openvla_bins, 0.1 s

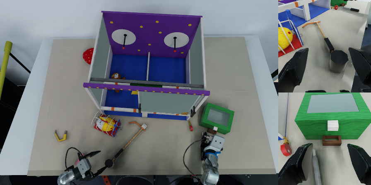R 354 214 979, 31 -55 78, 93 33 -14, 61. L -169 306 913, 82 -34 46, 52 78 -34, 70. Camera 1044, -1 -39 -92

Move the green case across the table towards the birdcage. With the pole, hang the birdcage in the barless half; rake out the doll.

128 128 128 128 128 128 191 127 132 130 127 129 131 216
